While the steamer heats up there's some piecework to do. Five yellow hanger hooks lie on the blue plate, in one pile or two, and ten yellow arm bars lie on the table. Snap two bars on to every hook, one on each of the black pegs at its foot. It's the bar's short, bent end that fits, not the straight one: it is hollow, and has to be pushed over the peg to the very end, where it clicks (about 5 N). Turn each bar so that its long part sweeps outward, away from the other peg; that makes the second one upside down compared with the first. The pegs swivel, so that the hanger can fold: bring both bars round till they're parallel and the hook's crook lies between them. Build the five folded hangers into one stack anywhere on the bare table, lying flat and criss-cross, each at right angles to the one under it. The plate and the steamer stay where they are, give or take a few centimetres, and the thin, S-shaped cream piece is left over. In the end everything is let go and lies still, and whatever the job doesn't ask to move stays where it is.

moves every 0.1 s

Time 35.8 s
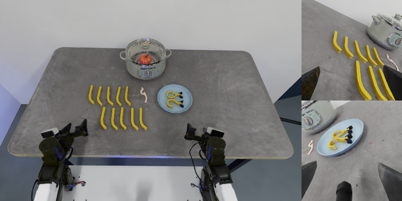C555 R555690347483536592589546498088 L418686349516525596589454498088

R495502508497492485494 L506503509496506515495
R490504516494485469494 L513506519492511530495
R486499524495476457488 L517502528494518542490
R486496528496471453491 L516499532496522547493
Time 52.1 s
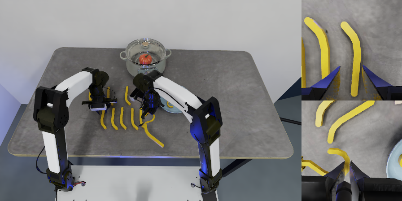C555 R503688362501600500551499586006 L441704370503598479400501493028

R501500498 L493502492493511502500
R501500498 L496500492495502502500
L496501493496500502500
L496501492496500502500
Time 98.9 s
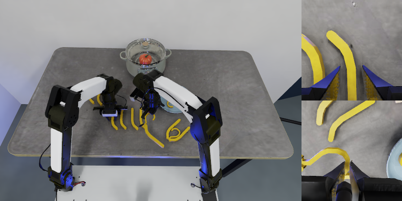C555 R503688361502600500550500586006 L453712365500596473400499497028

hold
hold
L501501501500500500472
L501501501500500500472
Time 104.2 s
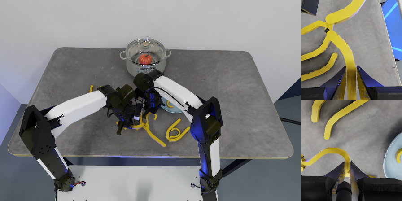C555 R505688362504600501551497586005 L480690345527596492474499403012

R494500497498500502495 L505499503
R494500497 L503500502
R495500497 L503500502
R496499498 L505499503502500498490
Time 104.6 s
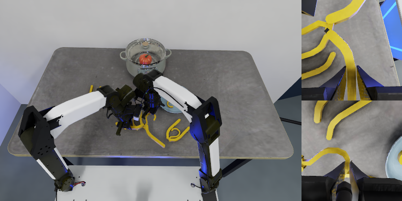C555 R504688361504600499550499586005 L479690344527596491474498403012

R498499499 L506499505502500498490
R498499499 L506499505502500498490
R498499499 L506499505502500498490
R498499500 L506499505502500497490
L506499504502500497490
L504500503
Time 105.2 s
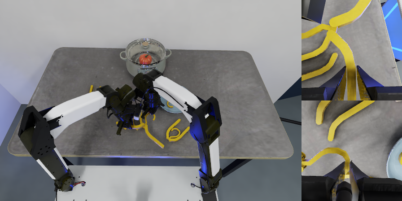C555 R504688361503600499551500586005 L480690345528596493474500403012

L503500502
L503500502
L503500502
L502500501
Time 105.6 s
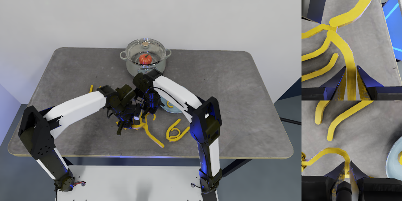C555 R504688361503600499551499586005 L480690345528596493474500403012

hold
hold
hold
hold
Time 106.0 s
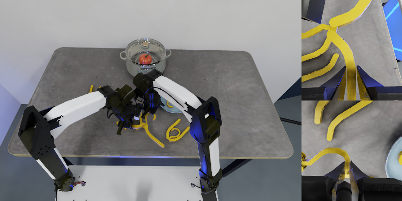C555 R504688361503600499551499586005 L480690345528596493474501403012

L501499500500500500514
L501499500500500500513
L500499500500500500510
R504500503 L496501498
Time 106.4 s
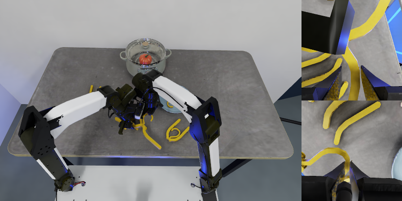C555 R501688360498600497551504586005 L483689346532595494474503403024

R511501505503500496495 L492503497499500504500
R511501504503500495495 L492503497499500504500
R510501504502499495495 L488490496500496500515
R508500504502499496495 L485477496501492496515
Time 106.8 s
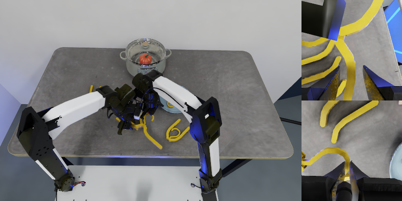C555 R502688360501600498550501586005 L481687346533594496476504403034

R509500496501512498495 L485475491502480482540
R510499489501525499495 L487483486502470471538
R512498483501537500495 L491496485500468464538
R511498482501542500495 L496503490500471462519
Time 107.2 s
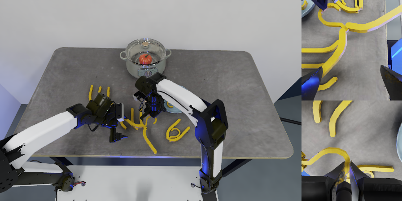C555 R506688356502600498570500572005 L475682340557581512508509401080

R510499484501539500495 L498511492499477464508
R508500486501534500495 L500512494500481465500
R504500493501521500495 L510505502501488475500
R501500498501509500495 L520496509501494486500
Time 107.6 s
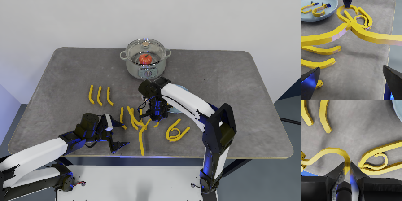C555 R510687351502600498592499538005 L476689338579554528535498406088

R500500501501503500495 L527492514502497493500
L528496514501498498500
L527497515
L526497514
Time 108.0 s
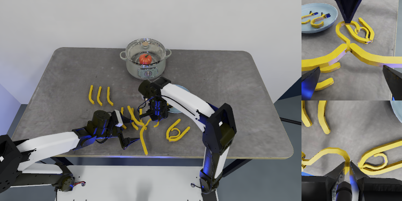C555 R510687352503600499593498537005 L486689342581552529535497406088

L526498514502498499500
R496500498 L529495514502498498500
R495500498 L529494514502499498500
R495500498 L529493513502499498500
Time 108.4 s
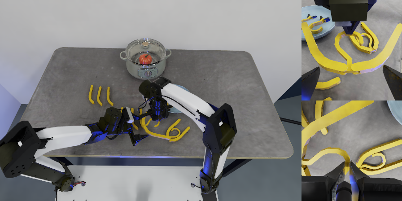C555 R511687352503600500593497536005 L495690346580553529536497407088

R497500499 L521495511502499498490
L514496508502499498490
R502500501 L507497505501499499490
R502500501 L503497503501499499495
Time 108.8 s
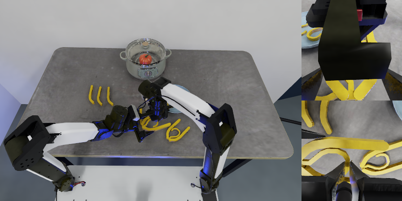C555 R509687351501600498593500536006 L501689348581551529536498407077

R502500501 L501498502
R503500501 L500498502
R502500501 L500498502
R502500501 L500498502
R502500501 L500498502
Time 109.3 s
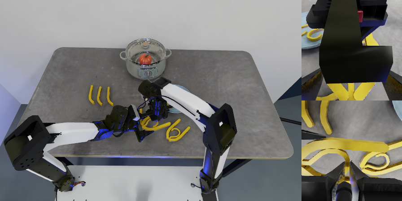C555 R509687351501600499593500536006 L501689349581551530536498407075

R502500501 L500498502
hold
hold
hold
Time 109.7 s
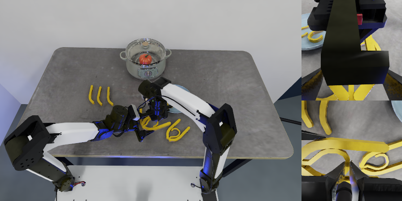C555 R509687351501600499593499536006 L502688349581550530536498407075

L499500500500499501513
L500500499500500501513
L500501499500500500508
L500502498
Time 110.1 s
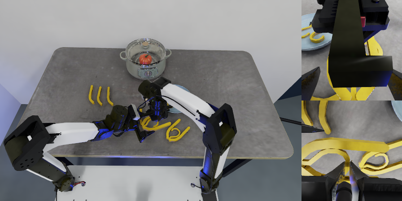C555 R509687351502600499593499536006 L502688349581550532537499407088

L500502498
L500502499
R515502504500489500495 L481502493500501501500
R530505509500479501495 L463502487501501502500
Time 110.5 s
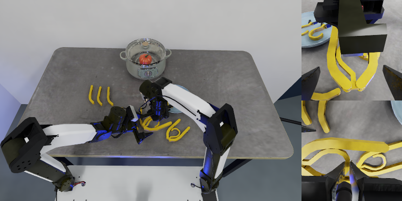C555 R510687351502600499591499540006 L500689348581550531537498407088

R531508507500463501495 L453505505511506515492
R521510502501451501495 L453510524520511528492
R515512499500444501495 L454515538524518538486
R515511499500442501495 L457516542524524542490
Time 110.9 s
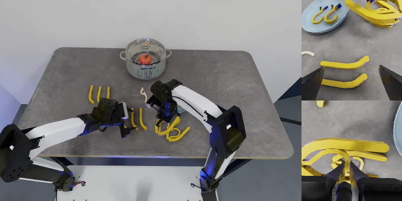C555 R521691352502600499559500581006 L483690355569564534524525406076

R516511500500442501495 L458518543520530543485
R515511499500442501495 L457519542516534543489
R515512499500443501495 L457518541510538541484
R515512499500443501495 L457518540506541539489
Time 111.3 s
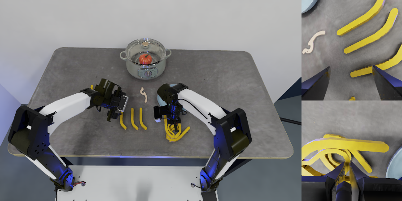C555 R528696352503600500484500599005 L467695377539588528462543418055

R515514499499443501495 L457518539500545535485
R515517499499443501495 L456518538495547533490
R509523498499460501495 L456517536490549528485
R503527498499478502495 L457517534485550525489
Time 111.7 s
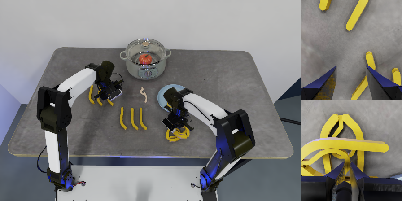C555 R534703352503600501433502574005 L452699396514598511413518454036

R499522499500491502495 L462516526483545518488
R498514499500497502495 L467514517481539514493
R498507499 L480509502486524508500
R499505497 L489507488490512504500
